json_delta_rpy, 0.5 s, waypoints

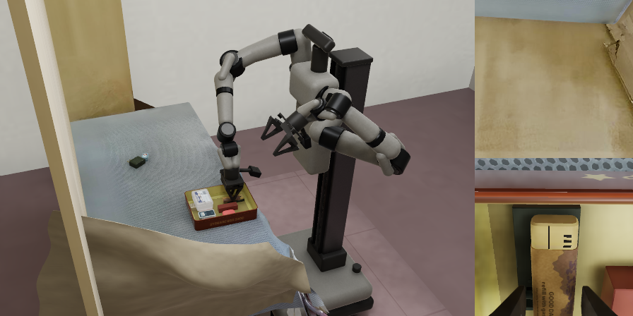R 344 75 32, -1 0 -100, 4 100 0, 29. L 279 261 358, 79 0 -62, -3 100 -4, 89. Camera 829 1504 1233, -28 -78 -56, -94 33 0

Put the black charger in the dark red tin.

{"right": {"position": {"x": 0.0, "y": -0.7, "z": 43.3}, "rotation": {"roll": 0.2, "pitch": -0.3, "yaw": -0.6}, "grip": 0.38}}
